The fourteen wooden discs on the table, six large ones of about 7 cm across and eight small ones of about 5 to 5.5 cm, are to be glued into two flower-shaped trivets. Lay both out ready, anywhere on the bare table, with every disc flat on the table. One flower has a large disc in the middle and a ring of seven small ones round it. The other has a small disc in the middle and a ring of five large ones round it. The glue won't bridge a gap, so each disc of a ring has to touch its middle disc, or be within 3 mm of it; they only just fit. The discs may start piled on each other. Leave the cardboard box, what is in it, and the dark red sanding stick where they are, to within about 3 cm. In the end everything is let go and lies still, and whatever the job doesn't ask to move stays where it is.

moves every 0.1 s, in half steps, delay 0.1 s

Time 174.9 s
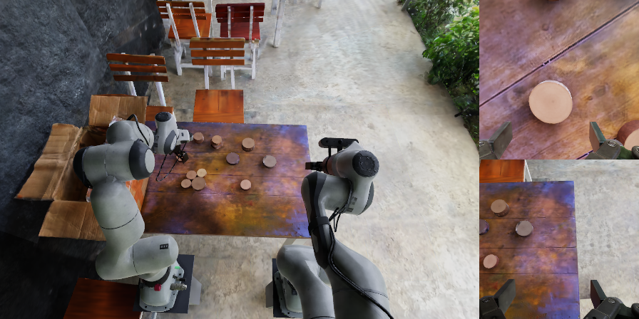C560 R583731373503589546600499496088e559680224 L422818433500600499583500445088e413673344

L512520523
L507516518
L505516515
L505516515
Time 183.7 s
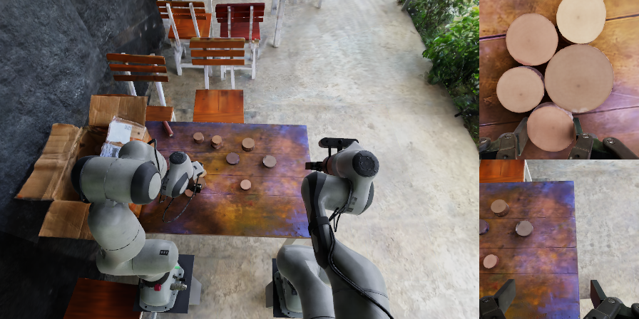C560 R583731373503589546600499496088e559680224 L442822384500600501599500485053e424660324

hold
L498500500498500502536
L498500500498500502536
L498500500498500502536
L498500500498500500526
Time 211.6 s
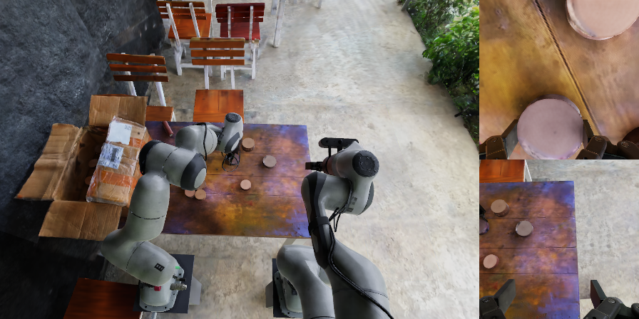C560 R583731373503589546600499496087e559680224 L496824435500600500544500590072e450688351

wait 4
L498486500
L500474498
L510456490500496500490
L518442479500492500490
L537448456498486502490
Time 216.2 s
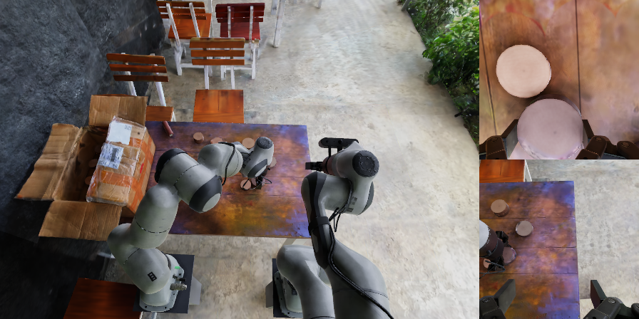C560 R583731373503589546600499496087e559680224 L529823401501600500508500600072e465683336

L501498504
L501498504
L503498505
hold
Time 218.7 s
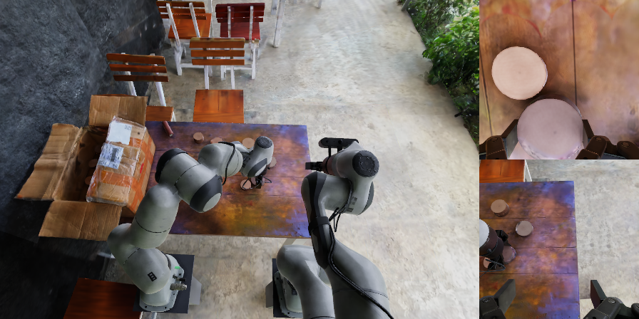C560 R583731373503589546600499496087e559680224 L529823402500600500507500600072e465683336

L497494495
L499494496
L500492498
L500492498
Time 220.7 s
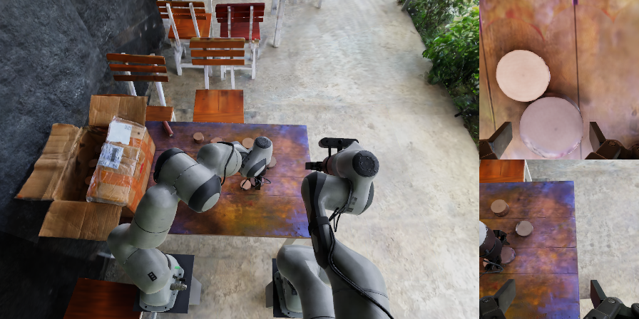C560 R583731373503589546600499496087e559680224 L528822401501600500508500600088e464682335

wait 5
L502490502
L502476502
L508458510500508500500
L517440517500516500500
L536446535500532502500
L551460550497542504500
L565480563497548504500
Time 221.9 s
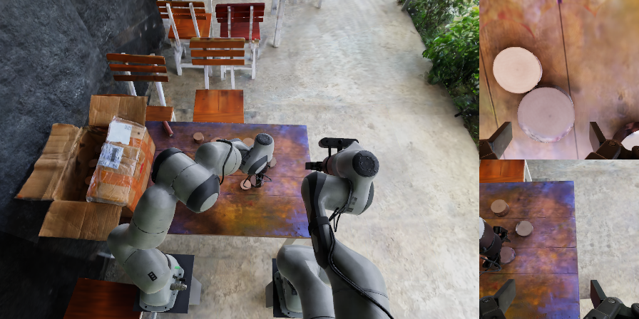C560 R583731373503589546600499496087e559680224 L531817404502600501517499598088e464681335

L573500575499550504500
L561518565499538504500
L559528562499536506500
L556528557497534506500
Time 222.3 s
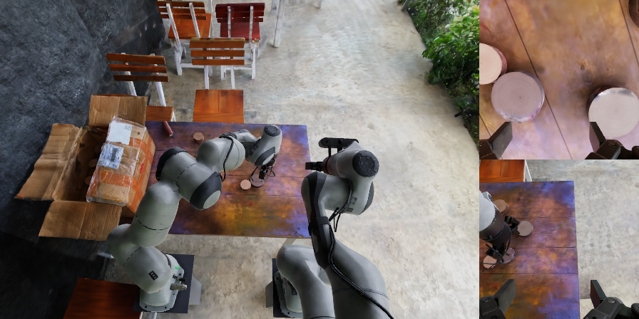C560 R583731373503589546600499496087e559680224 L539813411502600501539498592088e465686339

L555520555497532506500
L544514547499524504500
L538512544499520504500
L532510537499518504500
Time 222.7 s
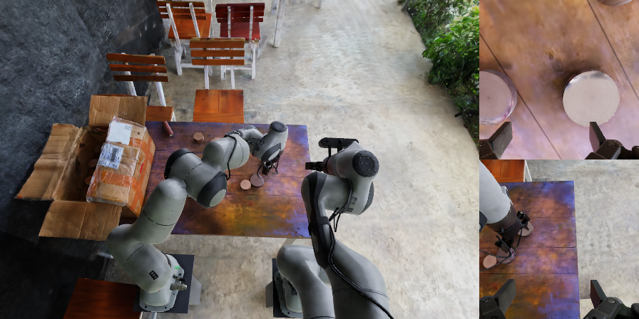C560 R583731373503589546600499496087e559680224 L545815417502600500552499585088e469694343

L529510532499516504500
L525508529499514504500
L523510527499514504500
L522510524499512504500
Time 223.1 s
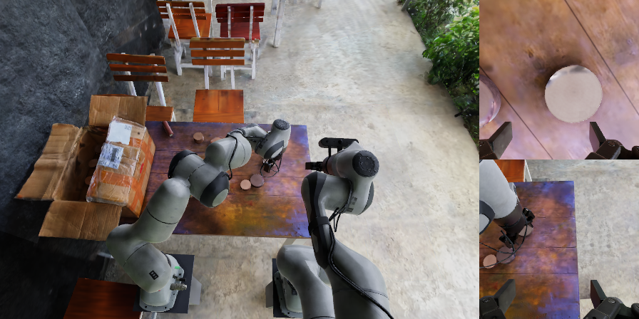C560 R583731373503589546600499496087e559680224 L549816421502600501559498581088e470699345

L520510522499512504500
L520510522499512504500
L515508517497510504500
L512508514497506504500
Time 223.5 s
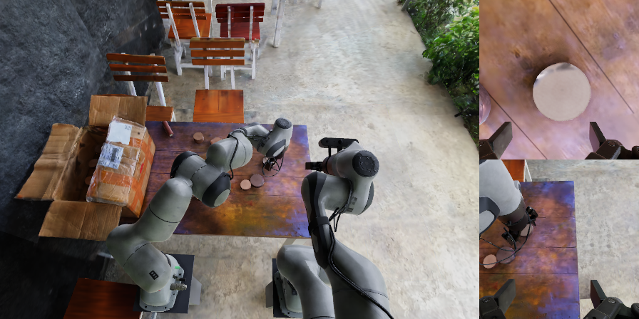C560 R583731373503589546600499496087e559680224 L551816423502600501563498577088e471702346

L508506512
L504506509
L505506507
L503506505
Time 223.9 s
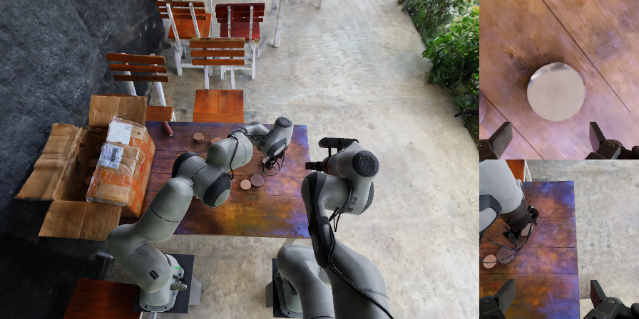C560 R583731373503589546600499496087e559680224 L551817424502600500564499577088e471704347

L505504507
L507502507
L507498507
L503496505
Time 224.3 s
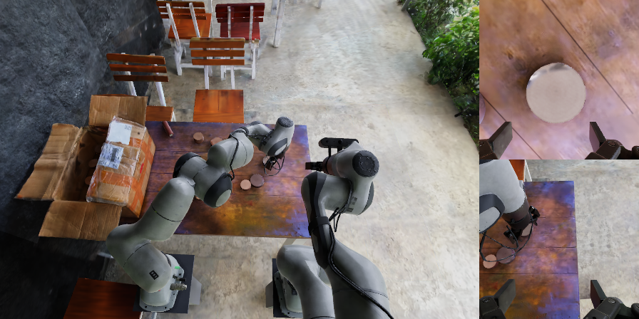C560 R583731373503589546600499496087e559680224 L552818424500600499565500576088e472706347

L502496502
hold
hold
L496500497
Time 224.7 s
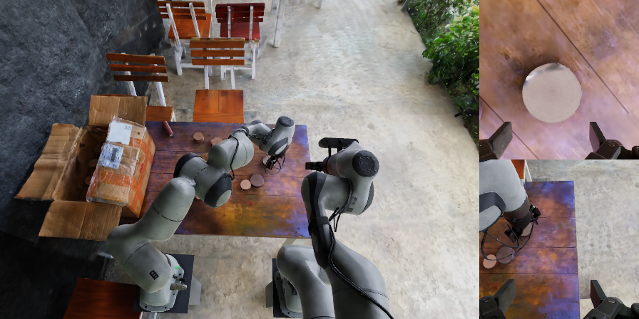C560 R583731373503589546600499496087e559680224 L552817425501600499565500576088e472707348

L496500497
L496500497
L496500497
L496500497
L496500497
L496500497
L486506508
L477512516
L474514519
L476518522
L482522519
L489522516
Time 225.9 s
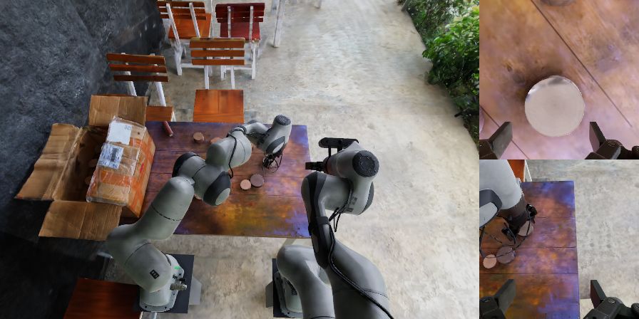C560 R583731373503589546600499496087e559680224 L548819427500600499564501577088e471707349

L493522515
L497516514
L499516516
L501516516
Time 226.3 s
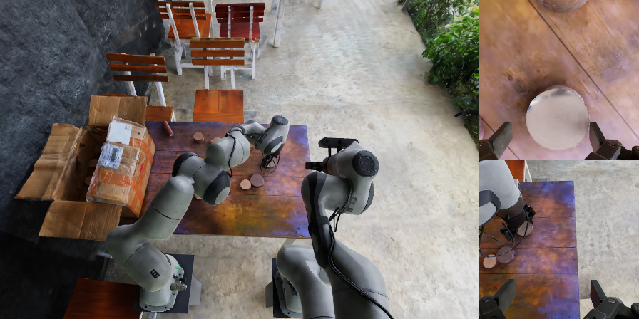C560 R583731373503589546600499496087e559680224 L546821428499600498564502577088e470709350

L501518518
L503516517
L505512515
L508508514
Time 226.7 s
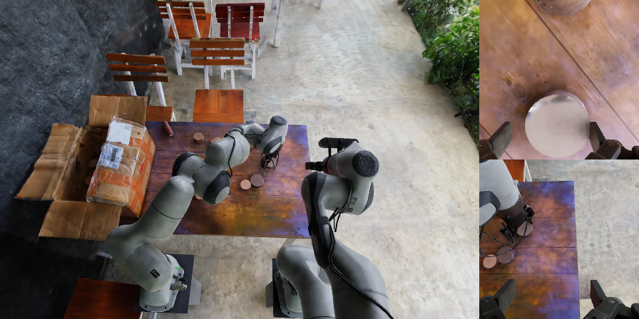C560 R583731373503589546600499496087e559680224 L545823428499600498564502577088e470709350

L508506514
L506504511
L504504509
L503502507
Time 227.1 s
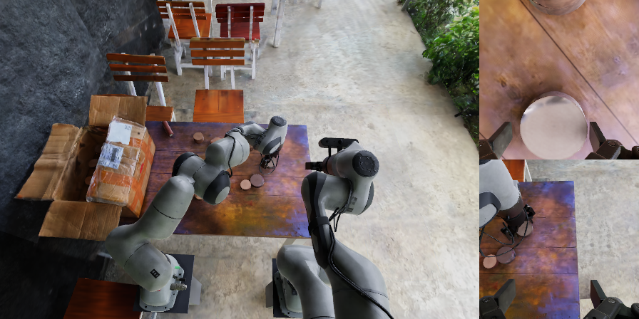C560 R583731373503589546600499496087e559680224 L546824429500600499565501576088e470710350

L501500504
hold
hold
hold
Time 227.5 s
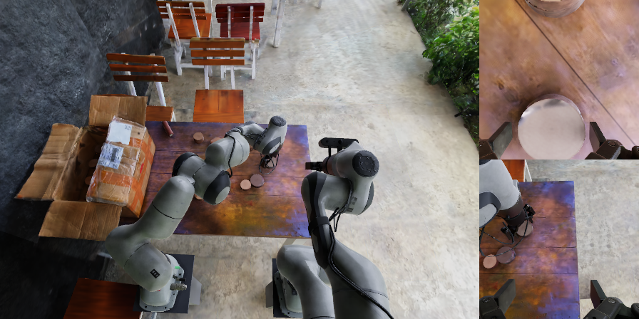C560 R583731373503589546600499496087e559680224 L546824430501600499565500576088e470710350

hold
hold
hold
hold
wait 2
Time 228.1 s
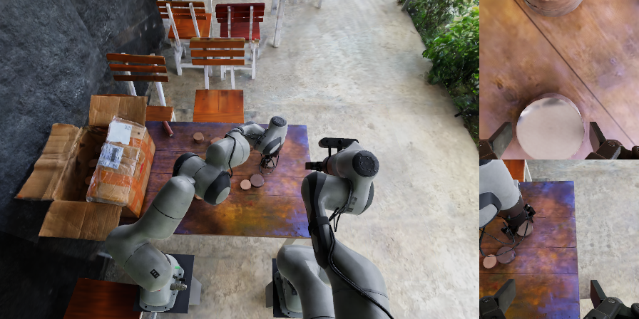C560 R583731373503589546600499496087e559680224 L546824430500600500565500576088e471710350

L500500500500498500460
L500500498500498500460
L500500498500498500460
L500500498500498500460
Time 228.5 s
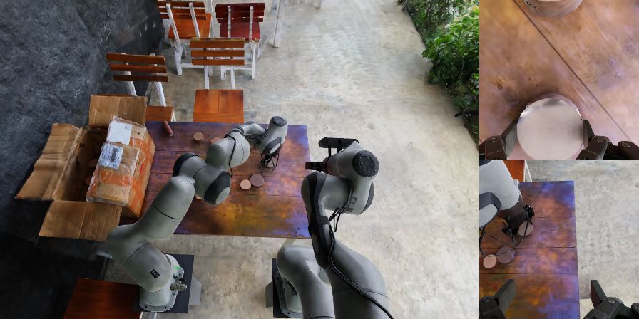C560 R583731373503589546600499496087e559680224 L546824430500600500565500576073e471710350

L500500498500498500460
L500500498500498500460
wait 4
L500488498
L499478496
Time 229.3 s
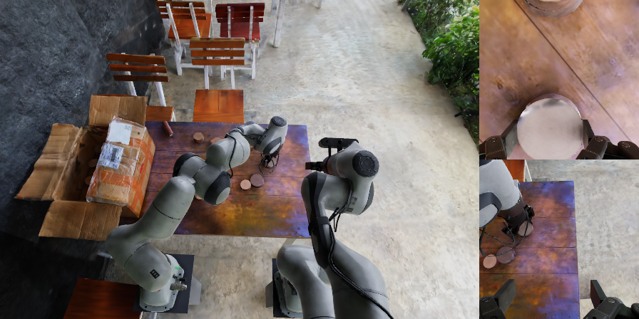C560 R583731373503589546600499496087e559680224 L546824430500600500565500576073e471710350

L496460487500504500490
L490442480500510500490
L476438453500518502490
L461442425498528502490
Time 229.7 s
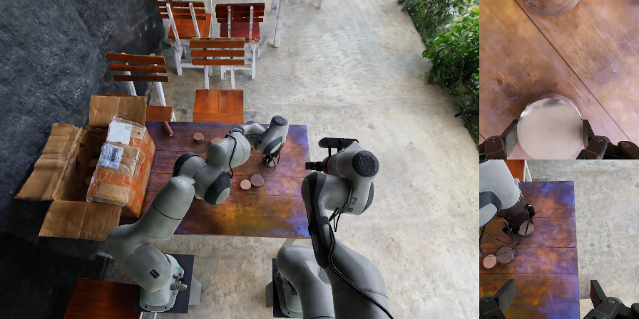C560 R583731373503589546600499496087e559680224 L547821430501600501565499576073e471708349

L452452411498530502490
L444464398498534502490
L439472391498534502490
L436478384500536502490
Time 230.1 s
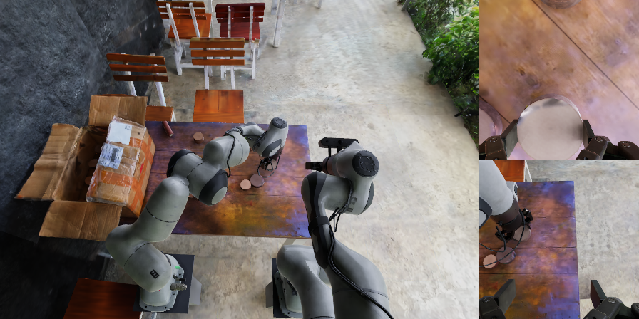C560 R583731373503589546600499496087e559680224 L544817421501600500573500568073e468698346

L437480382500538502490
L435480382502540500490
L435478384502540500490
L434476386502540500490
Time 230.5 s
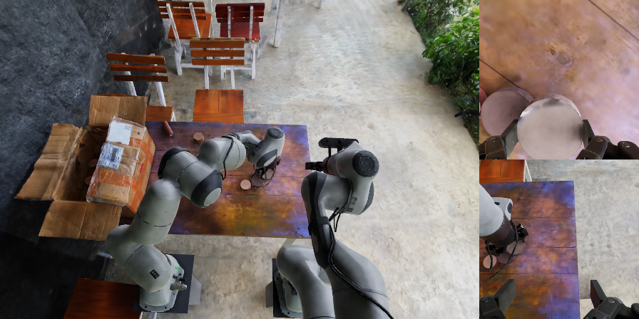C560 R583731373503589546600499496087e559680224 L539817407501600499582500557073e465687340

L434476388502540500490
L433476390504540501490
L435478390504542501490
L437482394504540501490
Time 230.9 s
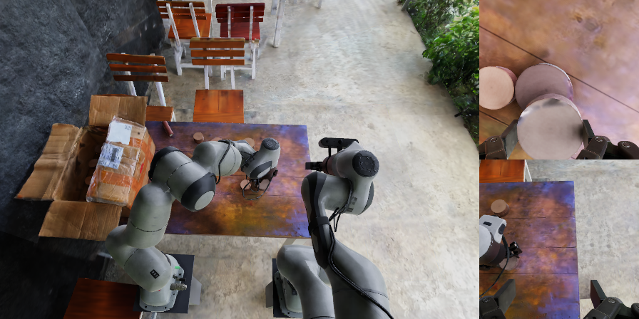C560 R583731373503589546600499496087e559680224 L533817393500600498590500545073e461679335

L443482406504538501490
L450496429504532501490
L458506451504528501490
L466512467504522499490
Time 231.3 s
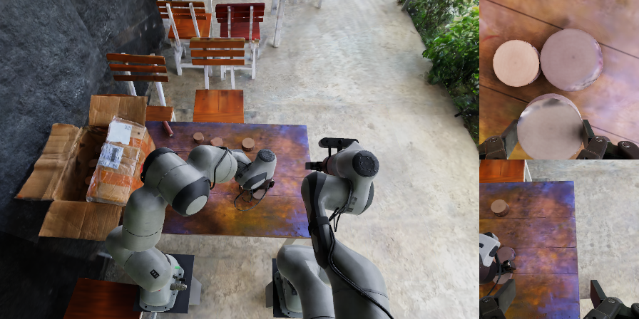C560 R583731373503589546600499496087e559680224 L528818381500600498594501533073e458673330

L475508479502518498490
L480506490502516498490
L484504497502514500490
L487506502504514499490
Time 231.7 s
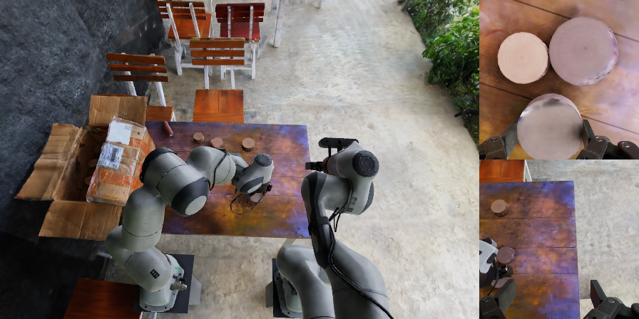C560 R583731373503589546600499496087e559680224 L525820379500600498596501530073e457673330

L489510504504512499490
L489512506502512498490
L488514508502512500490
L488510510502512500490
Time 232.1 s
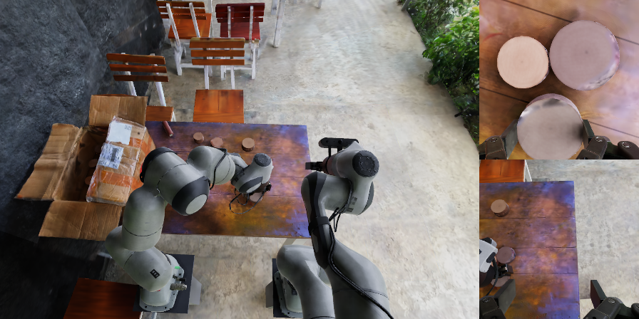C560 R583731373503589546600499496087e559680224 L524822380500600499596500529073e457674331

L493506507502512500490
L497502506502512498490
L499500504502512498490
L499500504502512498490
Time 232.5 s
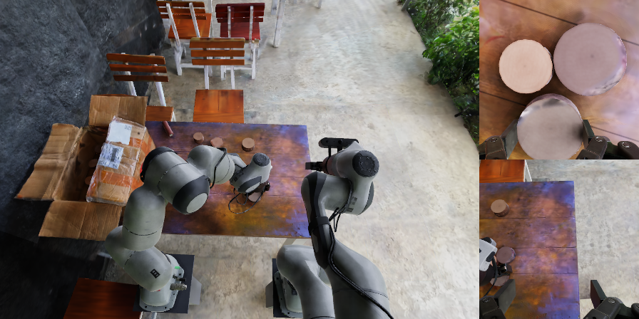C560 R583731373503589546600499496087e559680224 L523823381500600498596501529073e457674332

L500500502502512500490
L500500500502510500490
L500500498500506500490
L503500496
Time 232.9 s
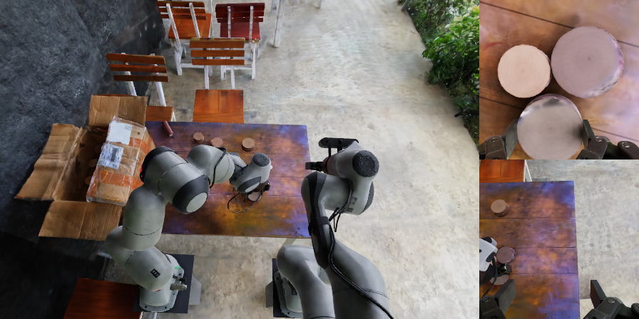C560 R583731373503589546600499496087e559680224 L523823382499600500597501525073e457674332

hold
hold
hold
hold
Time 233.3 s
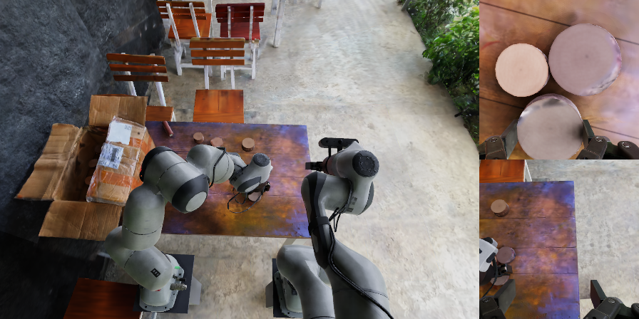C560 R583731373503589546600499496087e559680224 L523823381500600499597500524073e457674332

L500500502
L499500506
L498500510
L498500512
L500500510
L500500508
L503500507
L503500505
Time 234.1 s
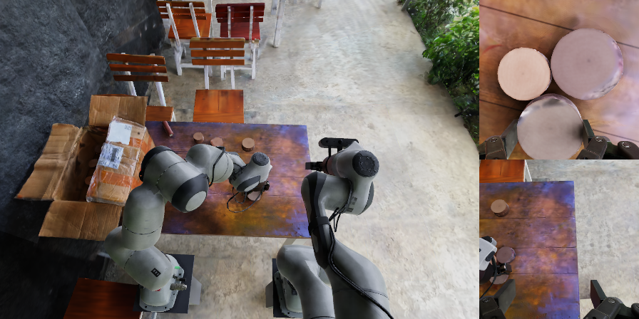C560 R583731373503589546600499496087e559680224 L523823382500600499597500524073e456674333

L503500505
L503500505
hold
hold
hold
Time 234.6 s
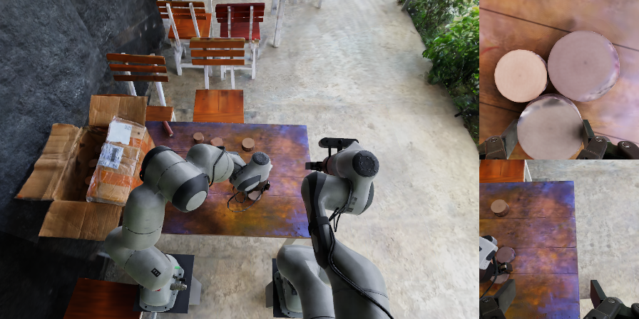C560 R583731373503589546600499496087e559680224 L523823383500600499597500524073e457675333

hold
L496498499
L496498499
L496498499
hold
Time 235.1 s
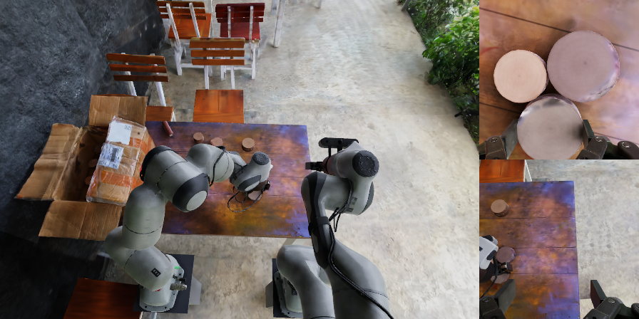C560 R583731373503589546600499496087e559680224 L523823383500600499597500524073e457675333

hold
hold
L498498500502500500516
L498498500502500500516
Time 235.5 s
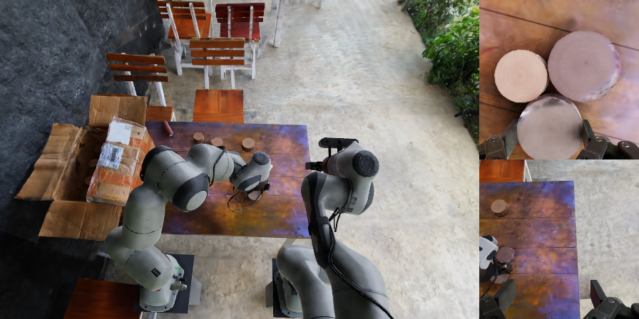C560 R583731373503589546600499496087e559680224 L523823383500600499597501524073e457675333

L498498500502500500516
L500498498502500498510
hold
hold
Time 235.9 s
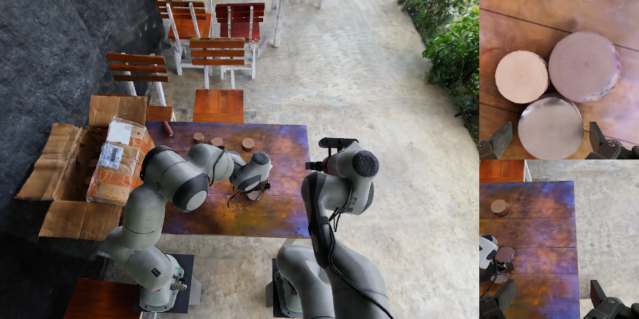C560 R583731373503589546600499496087e559680224 L523823383500600499597501524088e457675333

hold
hold
hold
L496498499
L494498497
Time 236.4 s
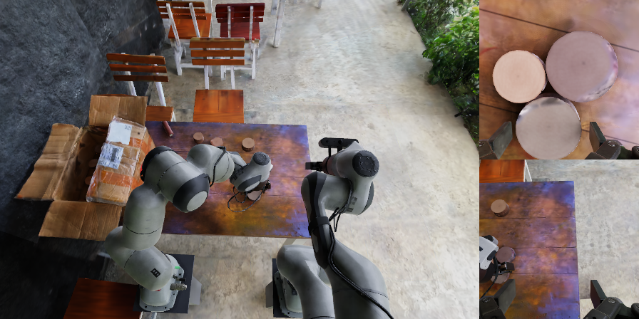C560 R583731373503589546600499496087e559680224 L524823383500600500597500524088e457675333

L494486497
L494474497
L495454507500502500500
L493438515500506502500
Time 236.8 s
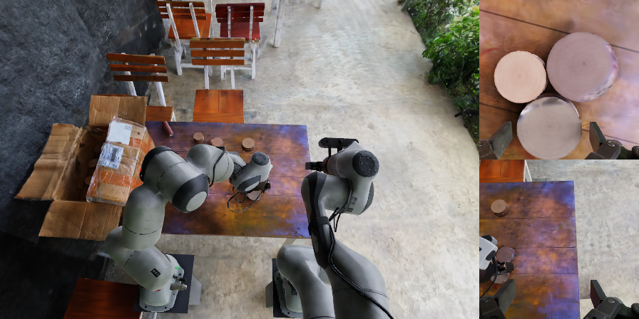C560 R583731373503589546600499496087e559680224 L524822383501600501597499524088e456674332

L486446540498514502500
L481458566495522503500
L481474578493524503500
L487488591494524501500
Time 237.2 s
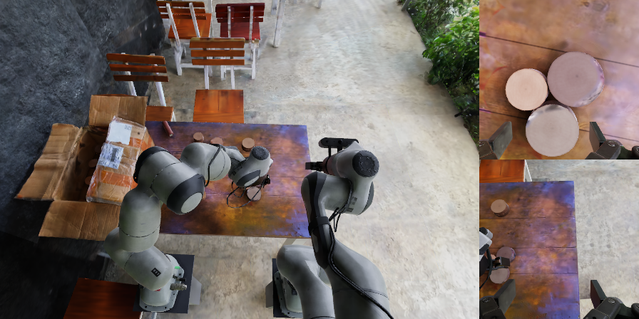C560 R583731373503589546600499496087e559680224 L521814391500600503599499515088e453671331

L492498594494524501500
L500506598492526500500
L507516573492518500500
L510520577492520500500
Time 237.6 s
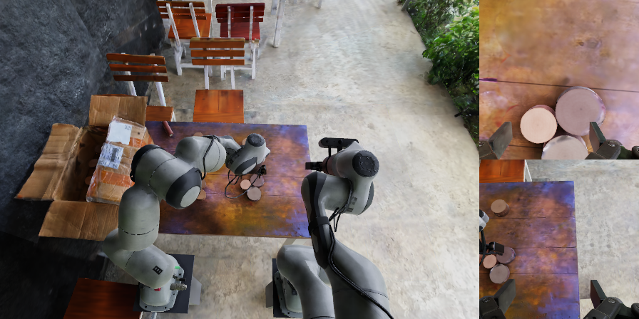C560 R583731373503589546600499496087e559680224 L518811402500600503600500505088e451672334

L509520581492522500500
L506516595492526500500
L505516578492518500500
L504516584494518501500
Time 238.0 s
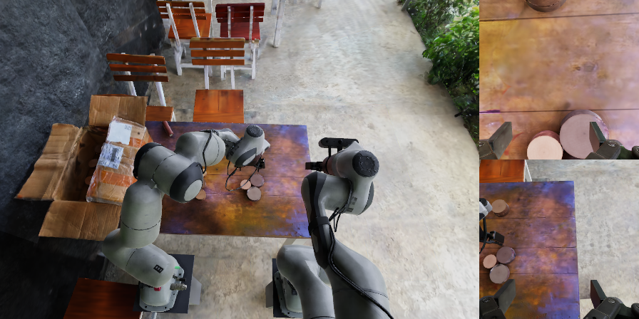C560 R583731373503589546600499496087e559680224 L516811414500600503600500493088e451677340

L504516586494522501500
L502514596494526501500
L505516578492520499500
L502518584492518499500
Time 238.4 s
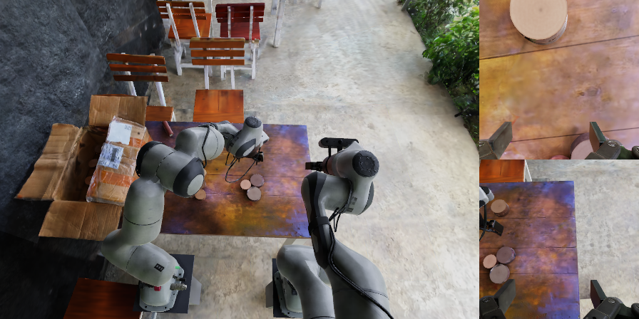C560 R583731373503589546600499496087e559680224 L515810426499600503598501482088e451681345

L502520584492520499500
L504518584492520499500
L505518580492518499500
L507520571492516499500
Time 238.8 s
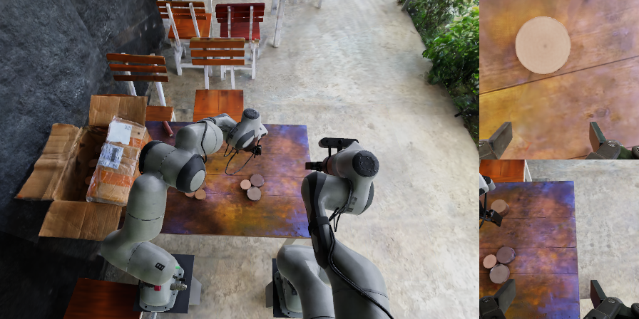C560 R583731373503589546600499496087e559680224 L513810435499600503597502474088e451686349

L507520558492514499500
L507520548492512499500
L507518540493510497500
L505518536493508497500
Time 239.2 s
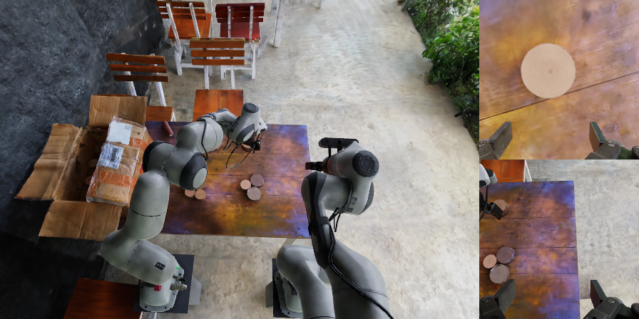C560 R583731373503589546600499496087e559680224 L513810442499600503595502468088e451691352

L504516531493506497500
L505516529492506499500
L505516527492506499500
L505518525493506497500
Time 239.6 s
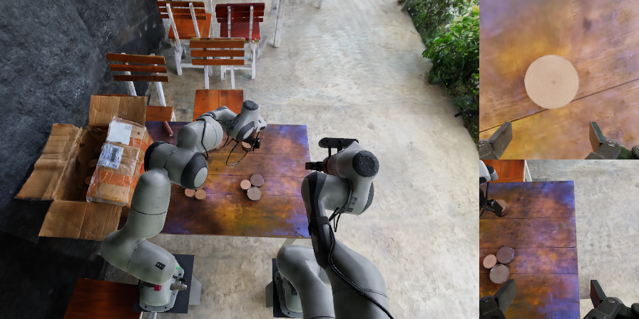C560 R583731373503589546600499496087e559680224 L513810446498600503594502465088e452693354

L505518519493504497500
L503518515493502497500
L504518511493502497500
L504516509493500497500
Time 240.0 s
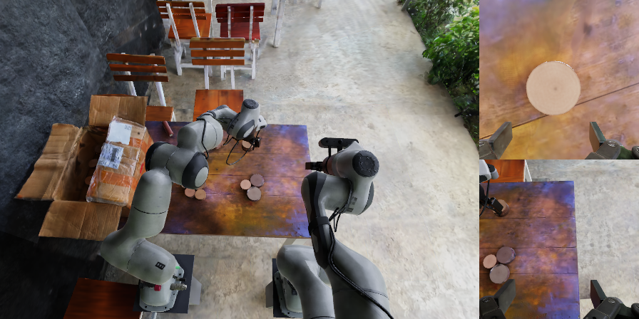C560 R583731373503589546600499496087e559680224 L513811448499600503593502463088e452695355

L505516507493500497500
L505516507493500497500
L504514509493500497500
L504508513
